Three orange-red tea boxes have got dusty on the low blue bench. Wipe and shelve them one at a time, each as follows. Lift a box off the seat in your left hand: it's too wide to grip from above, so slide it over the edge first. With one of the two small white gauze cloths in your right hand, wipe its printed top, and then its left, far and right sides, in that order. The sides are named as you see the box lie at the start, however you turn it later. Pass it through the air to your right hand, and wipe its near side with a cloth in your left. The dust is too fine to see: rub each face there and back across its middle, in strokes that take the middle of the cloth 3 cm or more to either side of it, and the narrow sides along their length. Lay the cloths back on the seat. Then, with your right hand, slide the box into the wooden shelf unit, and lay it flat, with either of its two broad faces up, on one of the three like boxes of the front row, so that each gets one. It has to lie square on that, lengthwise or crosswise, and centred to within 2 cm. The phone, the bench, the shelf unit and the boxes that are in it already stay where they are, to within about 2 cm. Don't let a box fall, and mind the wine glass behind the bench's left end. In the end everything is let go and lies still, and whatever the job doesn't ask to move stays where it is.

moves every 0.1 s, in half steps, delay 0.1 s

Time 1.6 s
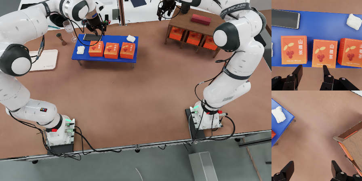C564 R541695492493600505580503560078e602619382 L435700461509599511600492495045e368616352

R336566541508456503500 L676572550507502495500
R362554539508462503500 L674572550507500495500
R388542538508470503500 L674572550507500495500
R433522532506480503500 L646558548506500497500
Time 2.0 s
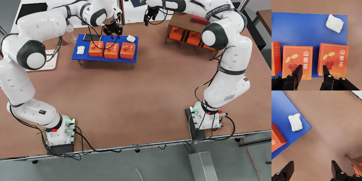C564 R517706494490599506566502575078e593627392 L461712465511598513599490492045e377625365

R467504527506488501500 L621546543506500497500
R488492521504494500500 L575522539506498499500
R497486516504496500500 L539504534506496499500
R499488512 L516490528506496501500
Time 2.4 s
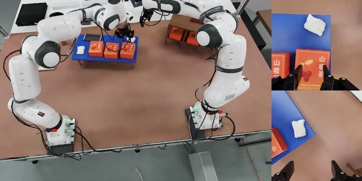C564 R511709497489599506562502579078e590632396 L478721468514598514599487490045e385635373

R499492508 L504484520506496503500
R499494506 L501484516506496503500
L501488512504496502500
L501492508
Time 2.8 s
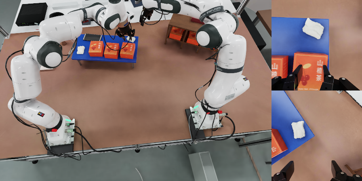C564 R510707498489599508561501579078e590632396 L479720470514598515599487491045e386637374

L502498504
hold
hold
hold
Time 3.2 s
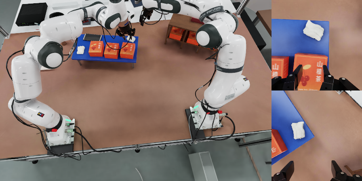C564 R510707498489599508560501580078e590632396 L479719471513598516599488492045e387637374

hold
hold
hold
hold
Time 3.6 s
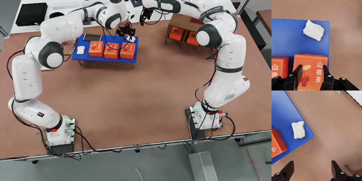C564 R510707498489599507560501580078e590632396 L479719471513598516599488492045e388638375

hold
L499508510
L500518520
L502544548
L505566575
L509588579500504500500
L513600574
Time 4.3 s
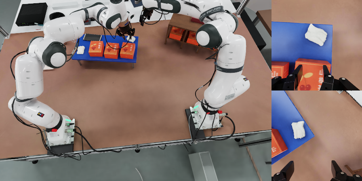C564 R510707498489599507560501580078e590632396 L478725477512598516599489494045e389643378

L515598550500506500500
L515586530500506500500
L514556501498506502500
L510530479496508504500
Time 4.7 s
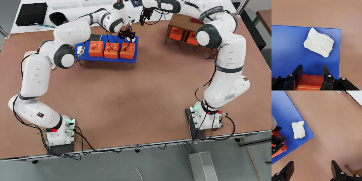C564 R510707498489599507560501580078e590632396 L478741483511598514599490495045e393654384

L503508450491508507500
L495496427487506511500
L488494411483506514500
L486494396478504516500
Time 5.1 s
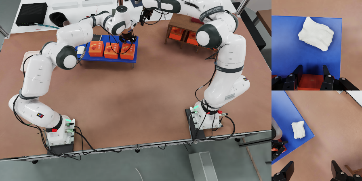C564 R510707498489599507560501580078e590632396 L480744478507599510600494493045e395656384

L485494402481502512500
L486496412485502507500
L486496432490500503500
L485496446492500499500
